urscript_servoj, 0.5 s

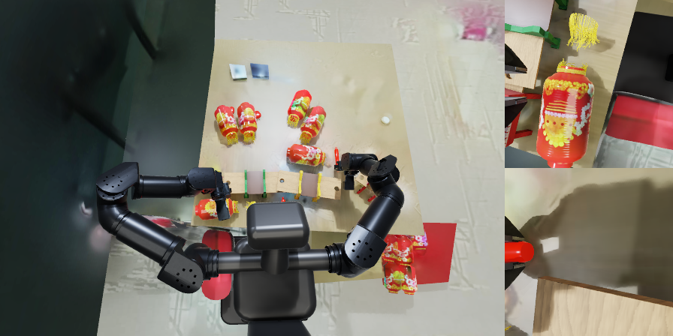R joints -75 -44 137 -56 55 -22 3, 461 -445 21, 25 -2 -97, 6 100 0, 19. L joints -114 57 -142 -139 -17 2 -60, 270 186 240, 0 0 -100, -18 98 0, 24. Camera 32 51 1326, 32 0 -95, -3 -100 -1
servoj([-1.3041, -0.7695, 2.3847, -0.9786, 0.9542, -0.3851, 0.0481]) # right
rq_move(210) # right
servoj([-1.9857, 0.9959, -2.4789, -2.4201, -0.2963, 0.0278, -1.0472]) # left
rq_move(196) # left

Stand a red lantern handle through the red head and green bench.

servoj([-1.6297, -0.9915, 2.3905, -1.3200, 0.9950, -0.5426, 0.2176]) # right
rq_move(255) # right
rq_move(194) # left
